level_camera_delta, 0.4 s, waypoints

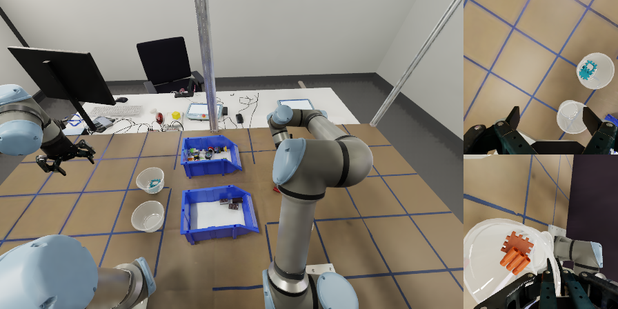R 284 715 509, 26 52 -81, 17 -85 -49, 7. L -568 552 438, -2 100 4, 82 0 58, 90. Camera 901, 0 74 68, 100 0 0

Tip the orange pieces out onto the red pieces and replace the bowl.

R495517514473500491499 L500500500
